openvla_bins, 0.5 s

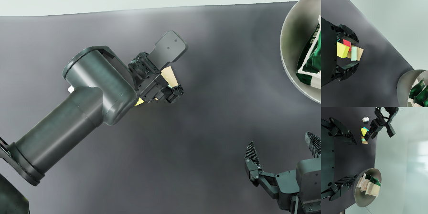R 234 59 1012, -13 -68 72, 98 -18 1, 105. L 10 -73 1183, 32 -13 94, 67 73 -13, 77. Camera 1215, 0 -18 -98

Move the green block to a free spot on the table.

128 128 128 128 128 128 255 128 130 145 128 128 128 189
